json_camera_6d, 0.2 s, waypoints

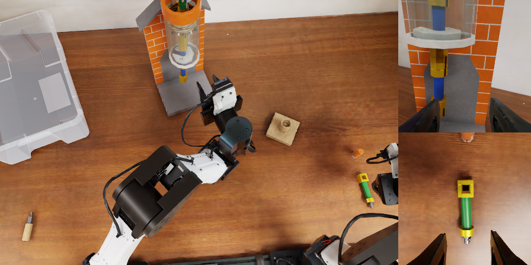R 452 130 813, -3 12 99, 99 -13 5, 35. L 20 -123 820, -43 -85 31, 90 -42 10, 41. Camera 893, 0 -37 -93
{"right": {"position": [0.452, 0.130, 0.813], "rotation": [-0.134, -0.985, 0.112, 0.990, -0.129, 0.047], "gripper": 0.035}, "left": {"position": [0.020, -0.123, 0.820], "rotation": [-0.047, -0.322, -0.946, 0.903, -0.419, 0.097], "gripper": 0.041}}

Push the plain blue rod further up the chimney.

{"right": {"position": [0.452, 0.130, 0.813], "rotation": [-0.134, -0.985, 0.110, 0.990, -0.130, 0.046], "gripper": 0.036}, "left": {"position": [0.034, -0.109, 0.824], "rotation": [0.014, -0.353, -0.935, 0.985, -0.158, 0.074], "gripper": 0.041}}
